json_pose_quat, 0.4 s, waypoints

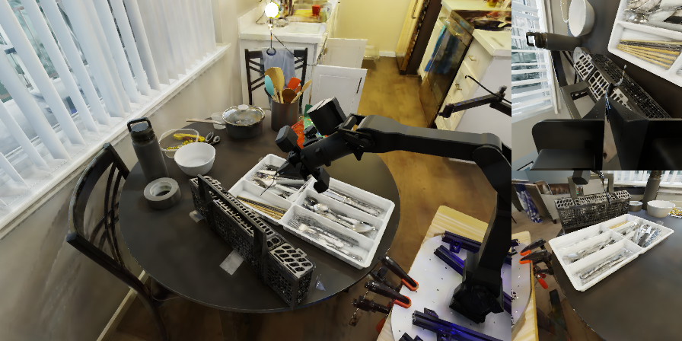R 501 109 261, 71 30 -64, -57 -29 -77, 1. Camera 191 550 721, 51 -56 -65, -75 -66 -2
{"arm": {"position": [0.501, 0.109, 0.261], "rotation": [0.349, -0.764, 0.484, -0.244], "gripper": 0.001}}

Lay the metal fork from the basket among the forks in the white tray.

{"arm": {"position": [0.465, 0.090, 0.229], "rotation": [0.278, -0.859, 0.294, -0.314], "gripper": 0.000}}
